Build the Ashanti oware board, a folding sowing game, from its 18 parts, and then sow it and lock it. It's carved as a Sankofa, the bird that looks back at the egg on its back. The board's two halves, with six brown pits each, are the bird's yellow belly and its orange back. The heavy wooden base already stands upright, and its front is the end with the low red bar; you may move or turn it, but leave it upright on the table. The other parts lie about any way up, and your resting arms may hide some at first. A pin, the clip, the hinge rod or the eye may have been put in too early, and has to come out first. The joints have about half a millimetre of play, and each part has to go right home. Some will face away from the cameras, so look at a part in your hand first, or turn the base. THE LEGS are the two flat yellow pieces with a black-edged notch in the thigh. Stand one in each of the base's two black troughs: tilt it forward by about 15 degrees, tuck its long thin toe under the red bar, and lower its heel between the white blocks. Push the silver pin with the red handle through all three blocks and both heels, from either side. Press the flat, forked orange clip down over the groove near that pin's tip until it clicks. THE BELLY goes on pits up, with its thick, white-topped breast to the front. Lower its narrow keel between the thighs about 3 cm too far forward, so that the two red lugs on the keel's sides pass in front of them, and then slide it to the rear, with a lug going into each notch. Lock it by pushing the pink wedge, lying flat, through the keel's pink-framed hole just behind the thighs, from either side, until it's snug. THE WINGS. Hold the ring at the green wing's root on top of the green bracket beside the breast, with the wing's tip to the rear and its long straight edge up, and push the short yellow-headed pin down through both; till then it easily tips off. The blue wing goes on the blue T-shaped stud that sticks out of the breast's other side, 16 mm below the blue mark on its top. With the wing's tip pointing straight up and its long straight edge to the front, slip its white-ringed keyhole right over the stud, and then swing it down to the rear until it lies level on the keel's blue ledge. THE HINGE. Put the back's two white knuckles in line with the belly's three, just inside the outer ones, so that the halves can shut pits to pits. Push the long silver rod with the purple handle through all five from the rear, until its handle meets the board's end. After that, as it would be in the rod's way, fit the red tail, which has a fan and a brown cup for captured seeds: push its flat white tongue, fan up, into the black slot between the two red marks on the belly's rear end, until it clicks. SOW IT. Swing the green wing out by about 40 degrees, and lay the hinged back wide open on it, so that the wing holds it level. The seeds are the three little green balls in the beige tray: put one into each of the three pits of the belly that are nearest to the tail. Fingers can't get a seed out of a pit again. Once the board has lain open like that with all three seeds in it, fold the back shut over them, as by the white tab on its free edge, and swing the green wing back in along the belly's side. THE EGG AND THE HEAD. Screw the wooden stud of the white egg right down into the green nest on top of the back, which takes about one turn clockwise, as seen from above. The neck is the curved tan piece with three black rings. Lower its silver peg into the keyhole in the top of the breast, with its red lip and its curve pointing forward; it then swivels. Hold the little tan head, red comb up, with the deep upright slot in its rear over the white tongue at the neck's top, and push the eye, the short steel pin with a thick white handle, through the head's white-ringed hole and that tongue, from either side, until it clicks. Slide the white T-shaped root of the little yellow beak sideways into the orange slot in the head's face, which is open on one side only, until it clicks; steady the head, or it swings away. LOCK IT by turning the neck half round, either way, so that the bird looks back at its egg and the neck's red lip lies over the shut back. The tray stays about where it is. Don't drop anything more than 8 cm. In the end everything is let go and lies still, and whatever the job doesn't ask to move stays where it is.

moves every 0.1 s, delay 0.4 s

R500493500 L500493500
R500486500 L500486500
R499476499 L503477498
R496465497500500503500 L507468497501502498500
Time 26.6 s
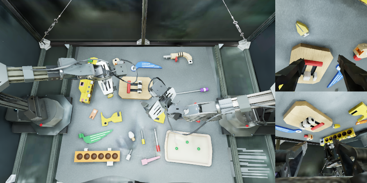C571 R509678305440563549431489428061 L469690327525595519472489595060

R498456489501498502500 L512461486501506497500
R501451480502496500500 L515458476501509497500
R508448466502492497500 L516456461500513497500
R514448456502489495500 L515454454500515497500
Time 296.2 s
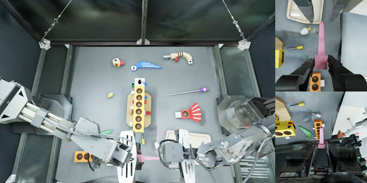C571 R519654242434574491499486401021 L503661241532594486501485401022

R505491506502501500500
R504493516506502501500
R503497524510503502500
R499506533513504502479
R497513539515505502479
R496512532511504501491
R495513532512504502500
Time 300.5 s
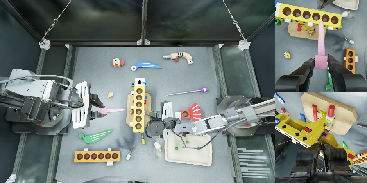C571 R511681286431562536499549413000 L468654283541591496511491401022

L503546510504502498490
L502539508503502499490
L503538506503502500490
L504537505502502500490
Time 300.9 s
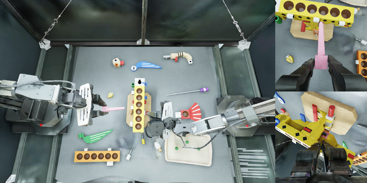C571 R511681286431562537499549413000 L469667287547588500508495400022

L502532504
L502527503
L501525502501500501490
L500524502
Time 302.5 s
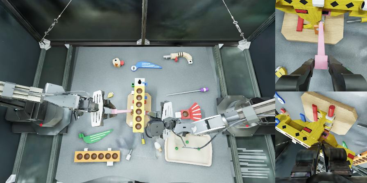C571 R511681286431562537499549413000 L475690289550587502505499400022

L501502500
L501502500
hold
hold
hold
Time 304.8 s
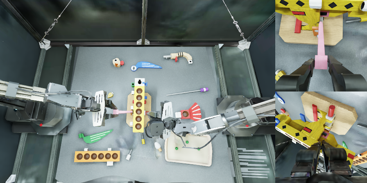C571 R510681286431562536498549413000 L476691289549587500502499400022

R498501501 L508497499
L509497499
L509496499
L507496500
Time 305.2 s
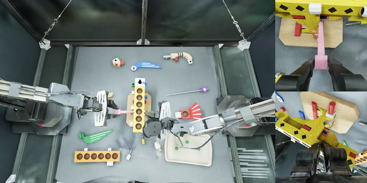C571 R508681286431562537498549413000 L478690289549587500502499400022

L505496500
L503498500
L503499500
L503499500
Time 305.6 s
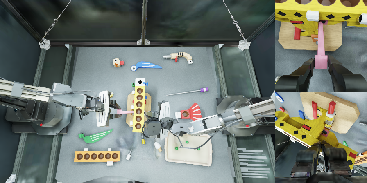C571 R508681286431562537498549413000 L480690289549587500501499400021

L502499501
L501500501
L501501501
hold
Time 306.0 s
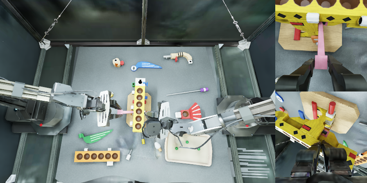C571 R508681286431562536498549413000 L481690289549587500501499400021

L500502501
L500502501
L500503502
L499503502
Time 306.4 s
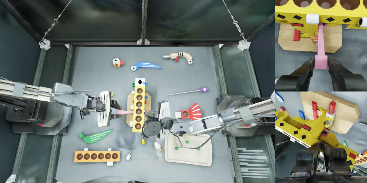C571 R508681286431562537498549413000 L481690289549587500501499400021

L498504501
L498501501
L498499501
L499498501
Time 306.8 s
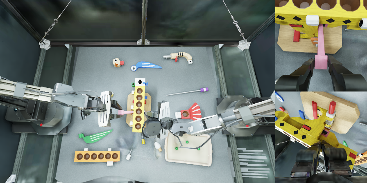C571 R508681286431562537498549413000 L482690289550587500501499400021

L501496501
L502497501
L504496500
L503498500
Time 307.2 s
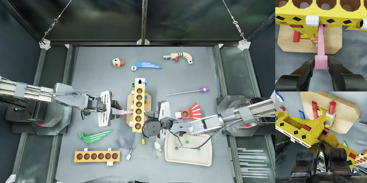C571 R508681286431562537498549413000 L482691289549587500501499400021

L503498501
L502498501
L502498500
L501498501
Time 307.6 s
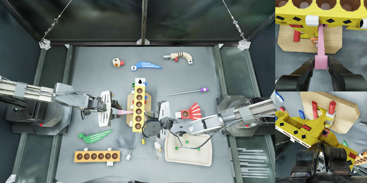C571 R508681286431562537498549413000 L482690289549587500501499400021

L502498500
L501498500
hold
L501498501
hold
L501498501
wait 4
L502499501500501498490
L503499501
L505499502500502498490
L506500502
L509499501
L512498500500500498490
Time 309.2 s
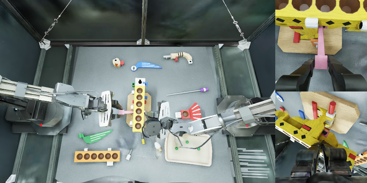C571 R508681286431562537498549413000 L483690289550587499501499400021

L513498500
L513497500
L514497500
L514496500500500497490
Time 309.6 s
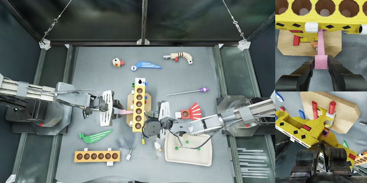C571 R508681286431562537498549413000 L485690289550586499500499400021

L514496500
L515495500
L516495500
L515494500
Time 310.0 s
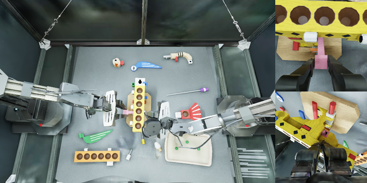C571 R508681286431562537498549413000 L488690289551586499500499400021

L515494500500500497490
L515493499499500496490
L515493499499500496490
L514494499499500496490
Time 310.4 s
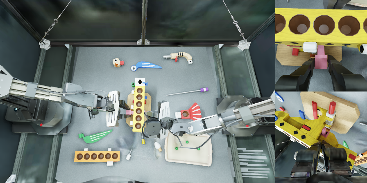C571 R508681286431562537498549413000 L491690289551586499499499400021

L513495499500500496490
L512493499500500496490
L512491499500500496490
L512491499499500496490
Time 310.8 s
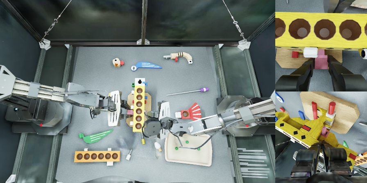C571 R508681286431562537498549413000 L492690289551586499499499400021

L511493499499500496490
L511492499499500496490
L510492499500500496490
L510492499500500496490
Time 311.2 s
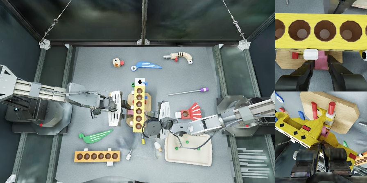C571 R508681286431562537498549413000 L493690289550586499499499400021

L510492499499500496490
L510492499499500496490
L511492499499500496490
L510493499500500496490
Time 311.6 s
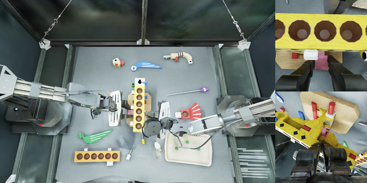C571 R508681286431562537498549413000 L493690289550586499499499400021

L510492499500500496490
L510492499499500496490
L510492499499500496490
L510492499499500496490
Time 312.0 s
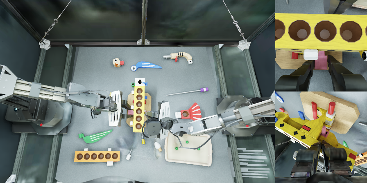C571 R508681286431562537498549413000 L493690289550586499499499400021

L510492500500500496490
L510492499500500496490
L510492499500500496490
L506495500500500498490
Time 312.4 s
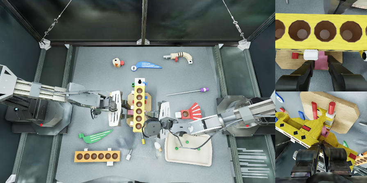C571 R508681286431562537498549413000 L493690289550586499499499400021

L502499500500500499490
L502498500500500499514
L503498500500500499511
L503498500500500499509
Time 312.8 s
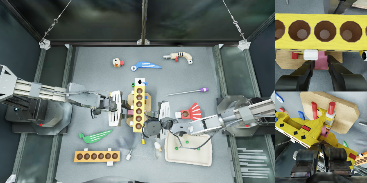C571 R508681286431562537498549413000 L493690289550586499499499400021

L499501499
L497503498
L497503498
R504499501 L495499498
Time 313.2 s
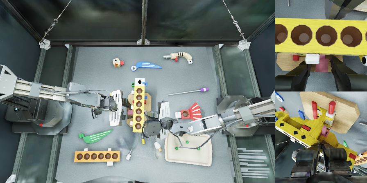C571 R508681286431562536499549413000 L494689289552585499500499400031

R507499500 L492496498
R510500500 L489492498
R512501501 L489491498
R511502500 L489492498
R509502499 L491496498
R507502498 L491497498
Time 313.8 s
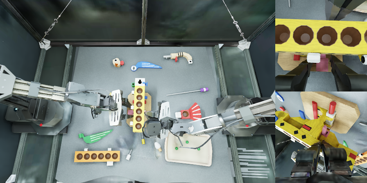C571 R509681286430562537499550413000 L493687289552585499500499400031

R505501498 L491497498
R505501497 L492496498
R505501497 L491497498
R505501498 L492497498
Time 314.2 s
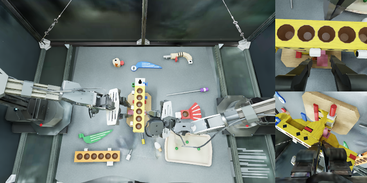C571 R510681287430562537499550413000 L491684289552585499500499400031

R504502498 L493500498
R502501498 L495502498
L495503498
L495504498
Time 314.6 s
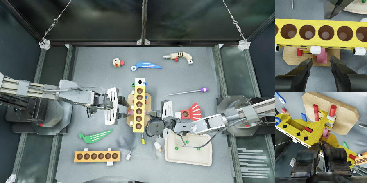C571 R511681287430562537499550413000 L490682289552585499500499400031

L496503498
L496503498
L497502498
L498502498
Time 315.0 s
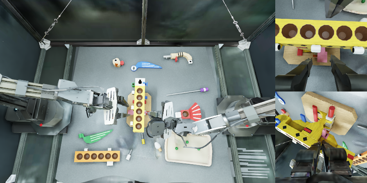C571 R512681286431562537498549413000 L490681289552585499500499400031

L499501499
hold
hold
hold
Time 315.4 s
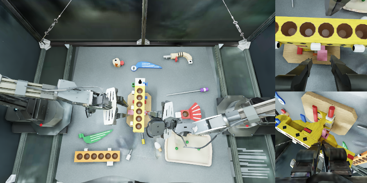C571 R512681286431562537498549413000 L489682289551586499500499400031

L499494499498498500500
L497488500497496500500
R501493502501501501530 L497483501495492501500
R502487503501502501530 L499480501493489500500
R502476505501503502522 L500477502491486500500
R502468507501504503505 L499476502490484501500
R501460508499506506500 L499477503490483501500
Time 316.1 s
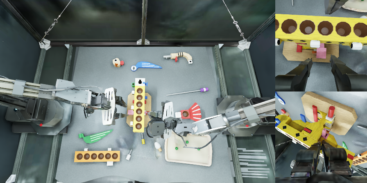C571 R512680286431562537498549413008 L487680289550587499504496400031

R500457509498507507500 L499479502491484500500
R500461508498507506500 L500481502493487500500
R500461510497508506500 L500483502493488500500
R501460512496510507500 L500484502493487500500
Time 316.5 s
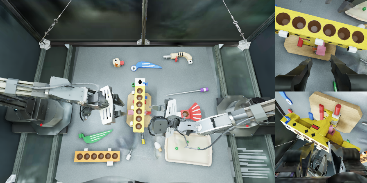C571 R514672289431560541492550414030 L485674289548587498522486404031

R502457514496512507500 L500484502492486500500
R503456516495514508500 L499483502492485500500
R504456517493515508500 L498482502492485501500
R503463514494512507500 L499484502493487500500
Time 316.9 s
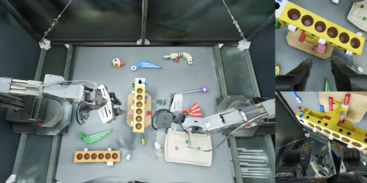C571 R515659292432557546481547414030 L484669290548588498538478410031

R503463513492514508500 L498483501492486500500
R505462514491516509500 L497481501491483501500
R505462513489518510500 L496480502490480501500
R505463511488519510500 L495480502490480501500
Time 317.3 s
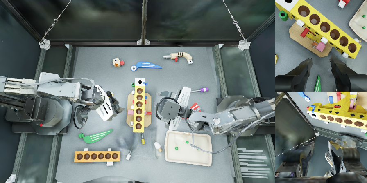C571 R518646296435555553464539415030 L482665290546589498553471420031

R503469509488519509500 L495480501490480501500
R502472506488518508500 L494480501489480501500
R499478502488518507500 L493480501490480500500
R497483500488518507500 L494480501490480500500
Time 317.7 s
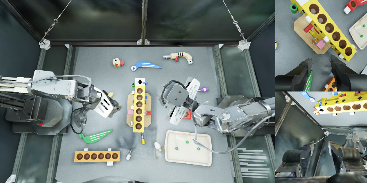C571 R520634299441556558444524421030 L479660291545590499570464438031

R494489494488518507500 L493481502490480501500
R491494490488518506500 L493481502490480501500
R486503481488518504500 L492482501490480501500
R483508475488518504500 L492482501490480501500
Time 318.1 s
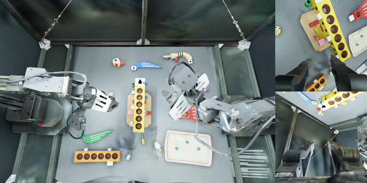C571 R522626301450560562426507433030 L476655291543590499583460462031

R481516471490515502500 L493484501491482501500
R481521471493513501500 L494484501492484500500
R481523472494511500500 L495486500493485500500
R482524472495509500500 L495487500493485500500
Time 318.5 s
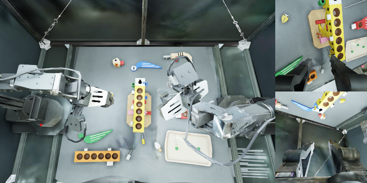C571 R518627294462568563411492455030 L471649291541591499591460490031

R483526473496507500500 L495488501493486500500
R484527473497507499500 L495488501494486500500
R489517482499504500500 L498490501496490500500
R491519483499503499500 L498490501496490500500
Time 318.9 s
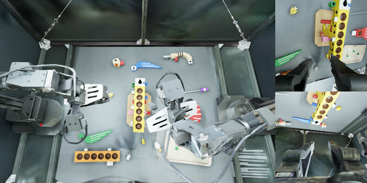C571 R514635285470573562406489467030 L468646291540592499592461508031

R490523481499503499500 L497490501495488500500
R488529476499504499500 L495488501494486500500
R491519482 L498490501496491499500
R493520483500502499500 L498490501496491500500
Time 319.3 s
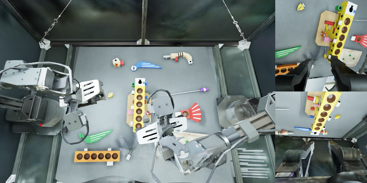C571 R510643278475575561404490474030 L466644291538592499590463522031

R492524482500503499500 L496490500495488500500
R492530479500503499500 L495489500494486500500
R494520485 L498491500496491500500
R495520485500501499500 L498491500496491500500
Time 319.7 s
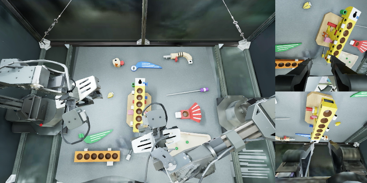C571 R508652271479576562403492478030 L463642291538593499587465535031

R494525484 L497490500495488500500
R494533481501501499500 L495490500494486500500
R496522485 L498491500496491500500
R497522486500500499500 L498491500496491500500
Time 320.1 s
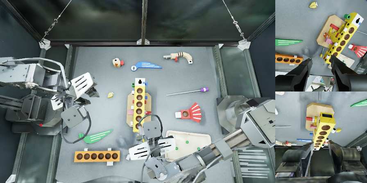C571 R507662265483576562402494481030 L461640291537593499582468547031

R497525486500501499500 L496490500495488500500
R497532485 L494490500494486500500
R498535484501500499500 L493489500494484500500
R499536484 L492490500494483501500
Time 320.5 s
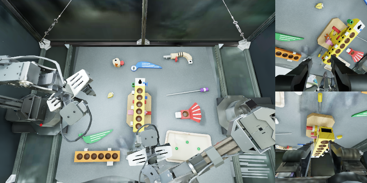C571 R506672260486576563402497482030 L458638291535593499576472559031

R499529489501500499500 L494491500495486500500
R500528492 L493491501494485500500
R501531494501500499500 L491489500493482501500
R501530497 L489489500493479501500
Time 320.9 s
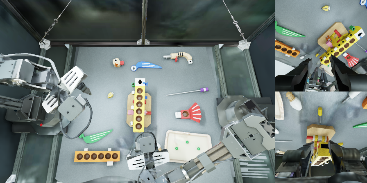C571 R506686254489576564401500483030 L454636291534594499562478575031

R502528498501500499500 L488490500493479502500
R502522500 L489491501493479501500
R501517502 L489491500493479501500
R500510502 L490494500493481501500
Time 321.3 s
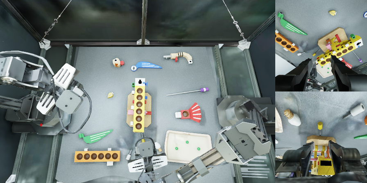C571 R507695252490576564401501484030 L450634291533594499547485587031

R500504502 L491495500494482501500
L493498501495484501500
L494500501496486501500
L497501501497491501500
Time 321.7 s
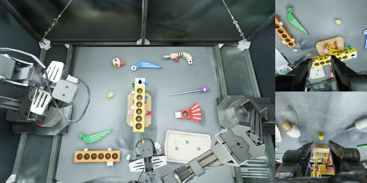C571 R507702252490576564401501484030 L445632290532595499524494597031

L499505501499494502500
L500508501499495502500
L499510501499495502500
L500509501499495501500
